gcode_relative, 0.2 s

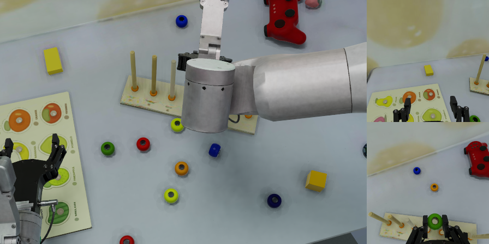R 533 -113 155, 65 -22 -73, -37 -93 -5, 25. L 469 210 124, 95 -18 -25, -18 -98 0, 70. Camera 131 44 842, 39 -12 -91, -28 -96 0

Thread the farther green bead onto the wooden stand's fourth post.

T1 G91 G1 X1.9 Y5.0 Z-2.4 A-0.1 B0.4 C-0.9 S18.0
